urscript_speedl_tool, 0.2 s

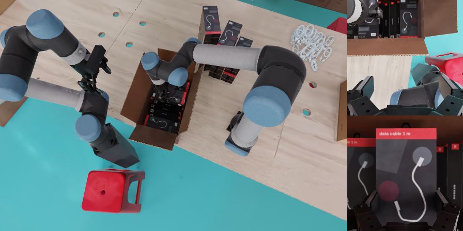R -35 977 479, 23 97 -7, -26 0 -97, 69. L -272 686 391, 25 97 -6, -27 1 -96, 85. Camera 1122, -1 94 35, 100 1 0

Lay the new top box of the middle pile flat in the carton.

speedl(in_tool([0.002, -0.001, -0.005, 0.00, 0.00, 0.00]), a=5) # right
rq_move(90) # right
speedl(in_tool([0.000, 0.000, 0.000, 0.00, 0.00, 0.00]), a=5) # left
rq_move(0) # left
